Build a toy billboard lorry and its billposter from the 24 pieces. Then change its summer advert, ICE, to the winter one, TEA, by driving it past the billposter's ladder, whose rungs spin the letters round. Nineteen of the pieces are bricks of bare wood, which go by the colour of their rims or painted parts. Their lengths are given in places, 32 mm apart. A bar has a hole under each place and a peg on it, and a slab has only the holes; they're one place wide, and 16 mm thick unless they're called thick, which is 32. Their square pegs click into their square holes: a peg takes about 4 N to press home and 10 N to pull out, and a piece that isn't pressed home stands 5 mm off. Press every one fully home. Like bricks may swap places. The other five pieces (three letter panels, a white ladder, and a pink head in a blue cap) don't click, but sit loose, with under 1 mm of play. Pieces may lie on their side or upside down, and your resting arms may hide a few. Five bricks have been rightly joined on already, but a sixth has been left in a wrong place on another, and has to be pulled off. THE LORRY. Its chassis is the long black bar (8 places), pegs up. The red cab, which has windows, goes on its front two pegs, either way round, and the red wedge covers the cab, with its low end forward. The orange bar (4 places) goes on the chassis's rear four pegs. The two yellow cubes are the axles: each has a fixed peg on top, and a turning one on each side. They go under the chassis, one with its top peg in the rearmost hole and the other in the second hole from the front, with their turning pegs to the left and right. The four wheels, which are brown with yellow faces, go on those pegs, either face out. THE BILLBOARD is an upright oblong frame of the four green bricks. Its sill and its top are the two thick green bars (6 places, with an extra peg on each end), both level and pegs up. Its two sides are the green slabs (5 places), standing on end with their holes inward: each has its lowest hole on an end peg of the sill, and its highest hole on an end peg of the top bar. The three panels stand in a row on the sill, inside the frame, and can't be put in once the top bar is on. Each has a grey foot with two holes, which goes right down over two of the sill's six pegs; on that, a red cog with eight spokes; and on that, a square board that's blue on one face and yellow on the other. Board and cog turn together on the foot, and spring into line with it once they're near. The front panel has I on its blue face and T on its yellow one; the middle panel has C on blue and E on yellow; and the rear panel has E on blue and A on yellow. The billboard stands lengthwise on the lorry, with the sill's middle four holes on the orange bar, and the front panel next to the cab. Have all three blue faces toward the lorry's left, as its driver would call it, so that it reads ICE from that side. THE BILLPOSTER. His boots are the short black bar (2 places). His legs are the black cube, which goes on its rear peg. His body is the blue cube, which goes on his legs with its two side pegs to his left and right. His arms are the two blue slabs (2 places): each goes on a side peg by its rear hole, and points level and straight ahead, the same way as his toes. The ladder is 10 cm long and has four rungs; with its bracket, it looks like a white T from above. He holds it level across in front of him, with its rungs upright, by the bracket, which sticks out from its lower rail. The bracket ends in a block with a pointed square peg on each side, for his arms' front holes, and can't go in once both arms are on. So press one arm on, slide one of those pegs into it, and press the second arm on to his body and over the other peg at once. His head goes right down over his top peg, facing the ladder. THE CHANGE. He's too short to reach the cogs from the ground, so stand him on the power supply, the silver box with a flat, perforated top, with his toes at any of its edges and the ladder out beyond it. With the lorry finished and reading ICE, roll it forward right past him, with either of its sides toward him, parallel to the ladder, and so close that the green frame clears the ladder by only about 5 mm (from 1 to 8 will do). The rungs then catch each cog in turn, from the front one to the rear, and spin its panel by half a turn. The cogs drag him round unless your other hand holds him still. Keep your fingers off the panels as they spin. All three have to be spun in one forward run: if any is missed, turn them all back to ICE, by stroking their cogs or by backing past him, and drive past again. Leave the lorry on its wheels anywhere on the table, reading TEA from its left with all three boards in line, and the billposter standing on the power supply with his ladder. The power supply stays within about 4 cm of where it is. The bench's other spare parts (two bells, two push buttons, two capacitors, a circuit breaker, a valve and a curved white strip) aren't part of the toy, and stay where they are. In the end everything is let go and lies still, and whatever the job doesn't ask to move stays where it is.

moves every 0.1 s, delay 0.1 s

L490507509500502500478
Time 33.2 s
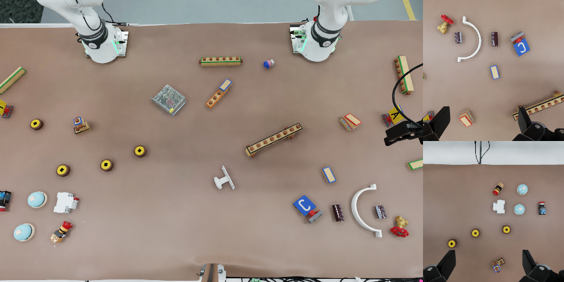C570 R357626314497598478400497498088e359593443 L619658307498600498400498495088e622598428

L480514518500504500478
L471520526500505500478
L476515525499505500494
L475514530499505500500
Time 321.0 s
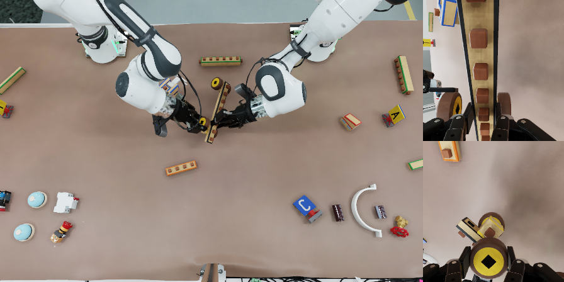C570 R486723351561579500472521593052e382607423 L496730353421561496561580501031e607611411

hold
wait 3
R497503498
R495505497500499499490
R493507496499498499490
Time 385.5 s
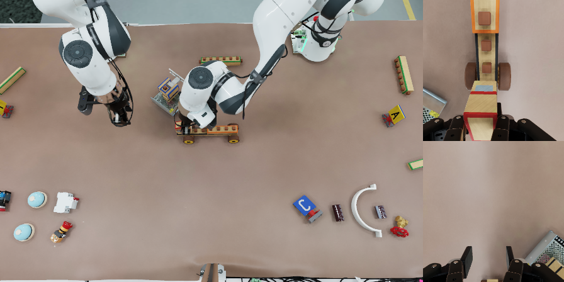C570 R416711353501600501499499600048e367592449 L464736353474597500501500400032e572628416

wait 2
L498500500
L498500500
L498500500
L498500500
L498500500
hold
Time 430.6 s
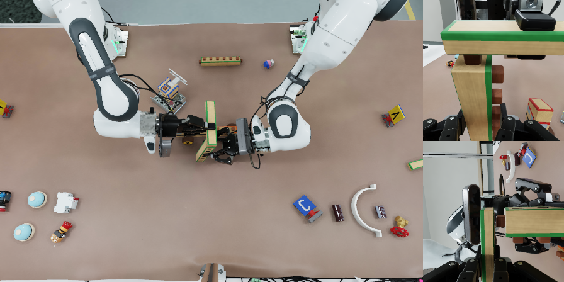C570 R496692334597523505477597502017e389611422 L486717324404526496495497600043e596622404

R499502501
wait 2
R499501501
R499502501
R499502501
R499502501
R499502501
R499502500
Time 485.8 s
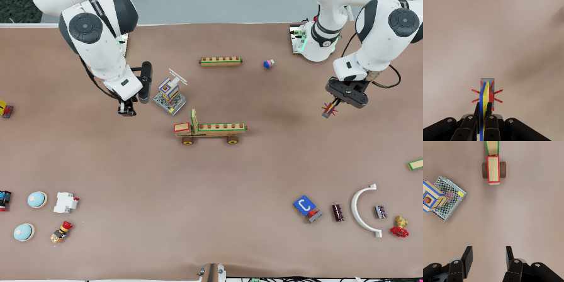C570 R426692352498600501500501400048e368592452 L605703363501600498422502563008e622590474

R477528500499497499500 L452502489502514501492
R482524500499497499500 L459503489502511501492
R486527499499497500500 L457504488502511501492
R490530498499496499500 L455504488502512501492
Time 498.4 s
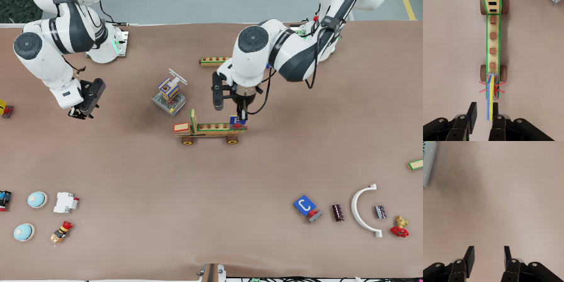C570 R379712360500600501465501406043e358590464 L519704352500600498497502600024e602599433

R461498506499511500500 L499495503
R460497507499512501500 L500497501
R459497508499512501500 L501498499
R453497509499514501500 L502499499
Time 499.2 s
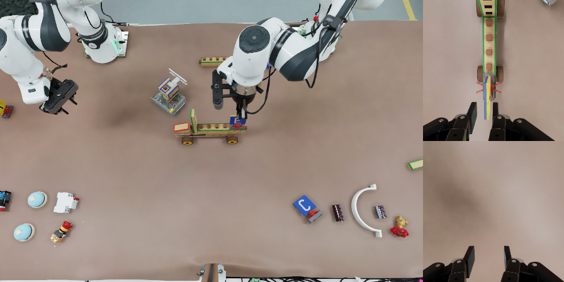C570 R356712365500600501444501417043e355590471 L519703352500600500499500600024e602599433

R461497507499511501500
R459497508499512501500
R458496508499512500500
R452496509499514500500
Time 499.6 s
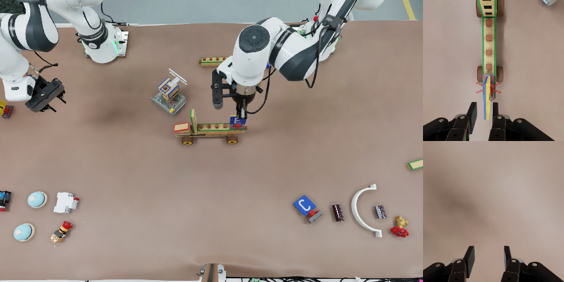C570 R344712367500600501435501424043e354590473 L519703352500600500499500600024e602599433

R460496507499511501500
R459496507500512501500
R458497508500513501500
R453497509500514501500
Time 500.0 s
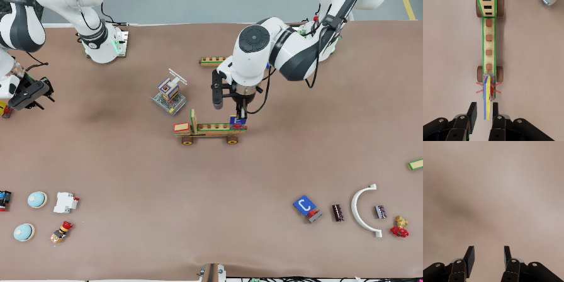C570 R334712369500600501427501431043e353590474 L519703352500600500499500600024e602599433

R460496507500511501500
R458496506500512501500
R455496505500512501500
R449496505500514501500
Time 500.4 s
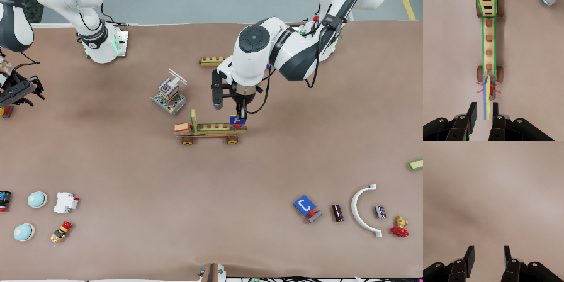C570 R322713373501600501419501442043e353590475 L519703352500600500499500600024e602599433

R456496502500511501500
R454498502500512502500
R451501501501513502500
R446503502501514502500
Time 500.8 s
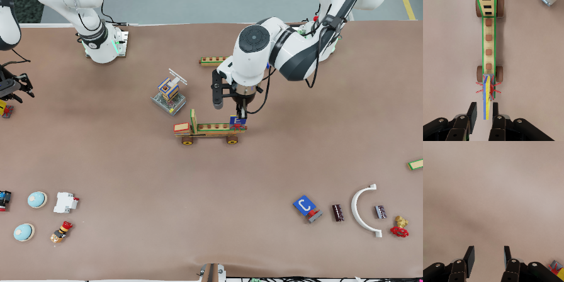C570 R311712376501600499412500452043e352591475 L519703353500600500499500600024e602599433

R453504501502511502500
R450506501502512502500
R449508501502512502500
R444510502502514501500
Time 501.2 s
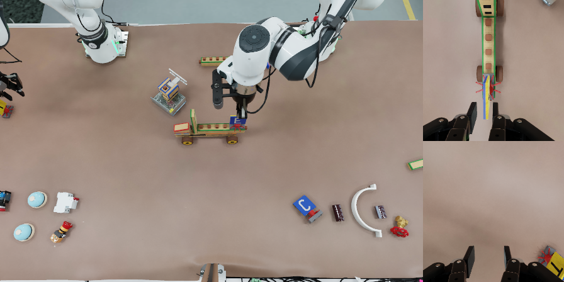C570 R300713378501600498407500462043e351590472 L519703353500600500499500600024e602599433

R453509500502511501500
R452511500502512501500
R452514499502513500500
R449516500502515500500
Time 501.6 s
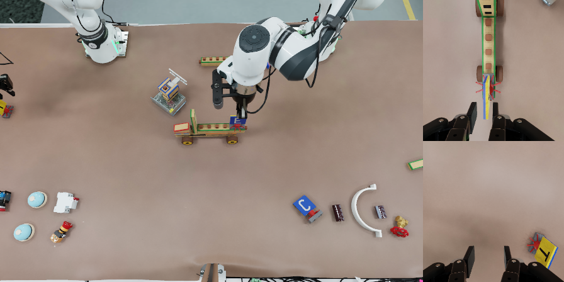C570 R289716380499600499404499471043e349590467 L519703353500600500499500600024e602599433

R456514499501512499500
R455516499501512499500
R454517499501512499500
R451518499501513499500
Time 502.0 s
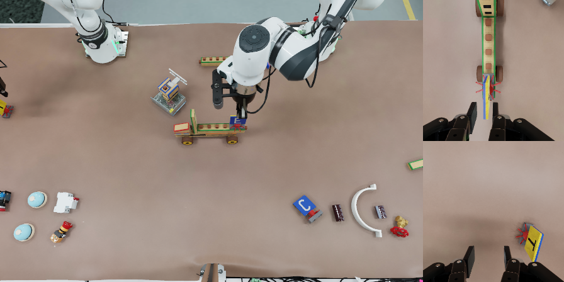C570 R277720383499600500401499485043e346591459 L519703353500600500499500600024e602599433

R456516499501510500500
R458516498501508500500
R463514498500507499500
R466513497500506499500
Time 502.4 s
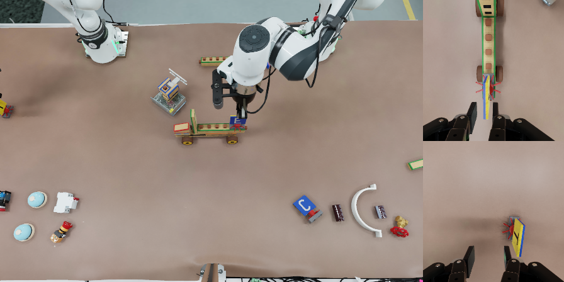C570 R269724384499600501400499495043e344593452 L519703353500600500499500600024e602599433

R468511498500505499500
R472509497500504499500
R475508496500503499500
R478507496499503499500
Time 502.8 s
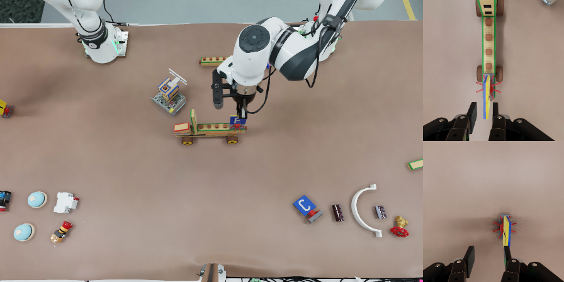C570 R262726385499600501400499501043e342594446 L519703353500600500499500600024e602599433

R479507496
R480507496499502499500
R480507497499502500500
R482506496
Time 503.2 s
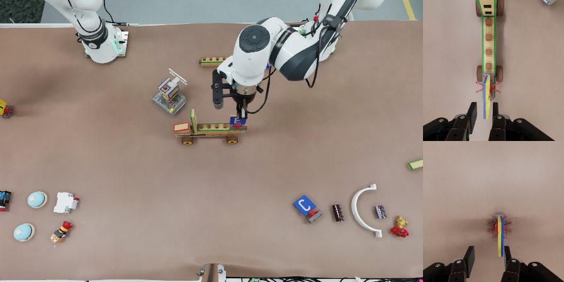C570 R260727386499600501400499504043e341595444 L519703353500600500499500600024e602599433

R484506495
R487505495
R488504495
R489503495
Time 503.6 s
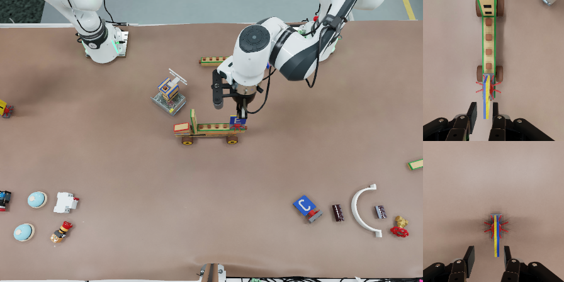C570 R258728386499600501400499505043e340596443 L519703353500600500499500600024e602599433

R489503495
R490503496
R493503497
R497503498
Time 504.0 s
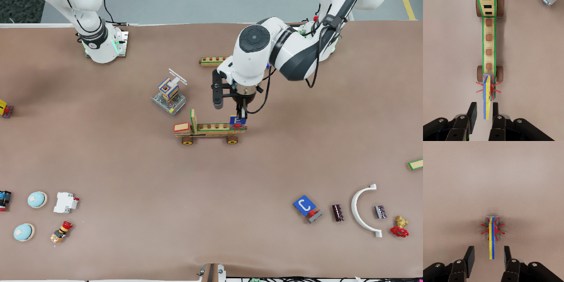C570 R255729385499600500400499505043e339596441 L519703352500600500499500600024e602599433

R501501498
R503499499
R504498500
R503497501
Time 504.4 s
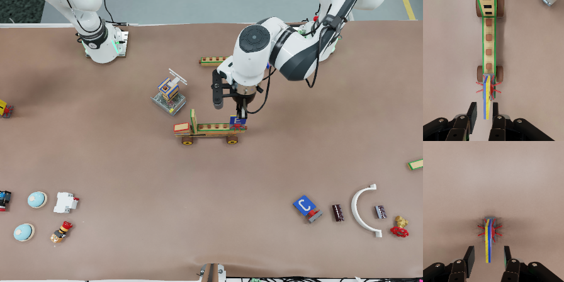C570 R255730384499600501400499504043e338597440 L519703352500600500499500600024e602599433

R503497501
R503497501
R503497501
R503497501
R503497500
R502497500
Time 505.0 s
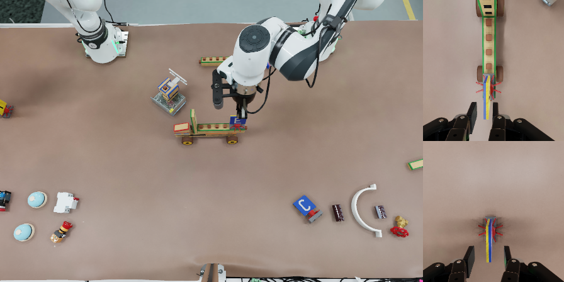C570 R255729385499600501400499505043e338597440 L519703353500600500499500600024e602599433

R502498500
hold
hold
R501501501
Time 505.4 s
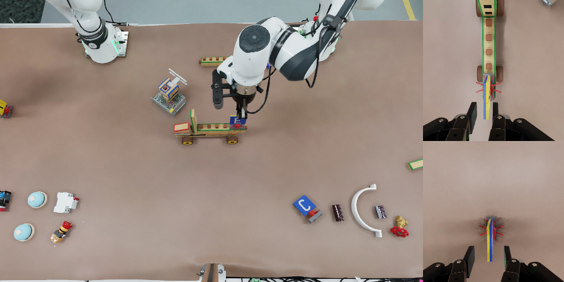C570 R255728384500600500400500505043e339597440 L519703353500600500499500600024e602599433

R501502502
R501502502
R502513501
R502521501
R501527500500501500500
R496524500
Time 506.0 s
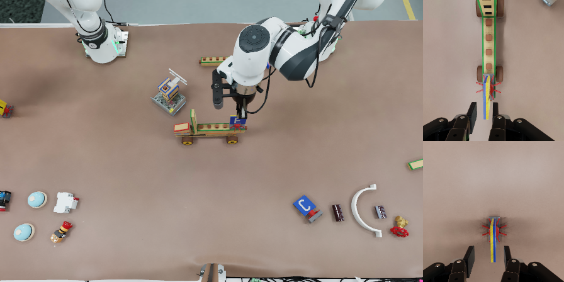C570 R257730385501600500400501505043e338597440 L519703353500600500499500600024e602599433

R493524499
R491523499
R491522498
R492520498
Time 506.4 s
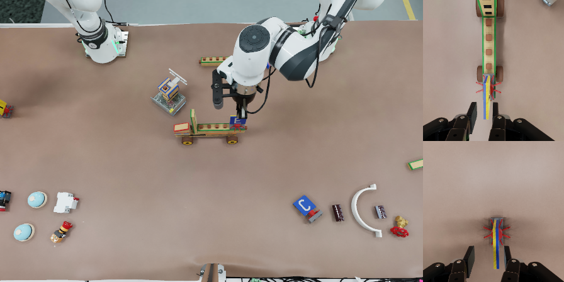C570 R258735385502600500400502506043e337598437 L519703353500600500499500600024e602599433

R492519499
R492518499
R492518499
R492517499
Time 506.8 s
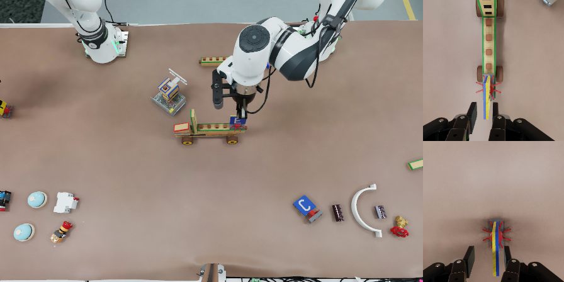C570 R258739385502600500400502506043e336600435 L519703353500600500499500600024e602599433

R492514499
R492511499
R492509499
R492507499
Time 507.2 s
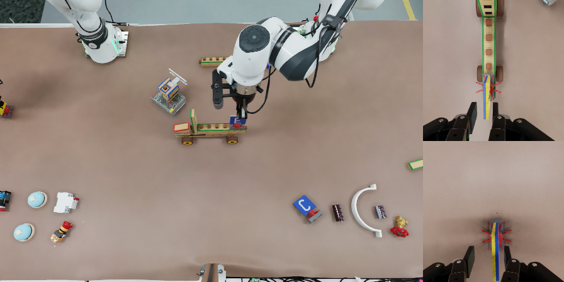C570 R258741385502600500400502506043e336601433 L519703353500600500499500600024e602599433

R493507499
R495505500
R497503499
R498501499
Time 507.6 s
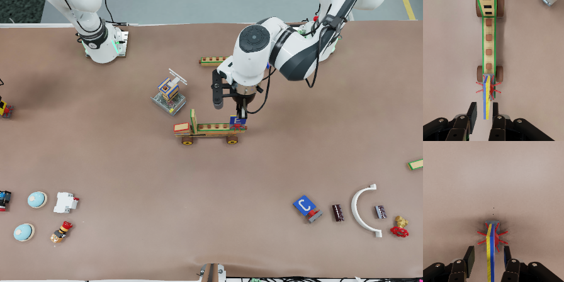C570 R256743385500600500400500506043e335601432 L519703353500600500499500600024e602599433

R499499498
R499498497
R499498498
R499498498
hold
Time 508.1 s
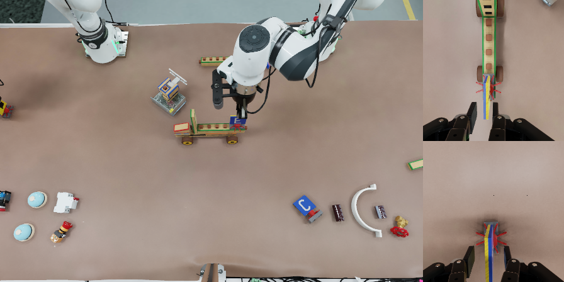C570 R256743385500600500400500505043e335601432 L519703353500600500499500600024e602599433

hold
hold
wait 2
R502500501501500499460
R502500501501500499460
